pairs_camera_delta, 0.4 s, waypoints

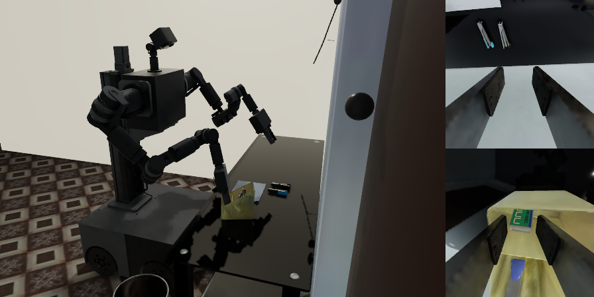R 21 236 1433, 22 97 14, 4 -15 99, 35. L 254 -44 1712, 53 84 10, 36 -32 88, 34. Camera 775, 0 -94 -34

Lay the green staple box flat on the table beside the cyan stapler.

R: position x=+0 y=+3 z=+0 rotation rx=+2.2 ry=-0.6 rz=+0.1 grip=+1 | L: position x=-2 y=+5 z=+0 rotation rx=+0.1 ry=-0.1 rz=+0.2 grip=-1
